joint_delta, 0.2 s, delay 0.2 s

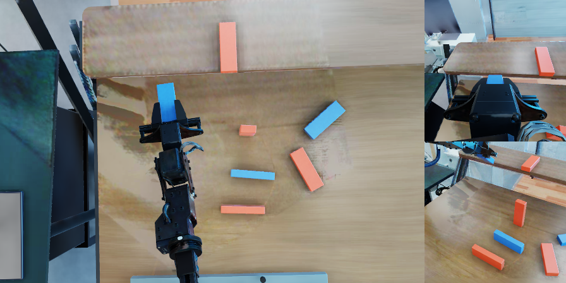R joints 13 11 22 -3 -3 11, 436 99 192, 85 18 -50, 15 -98 -9, 29. Camera 352 1 845, 5 4 -100, 0 -100 -4

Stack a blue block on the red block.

R434541499501329474490
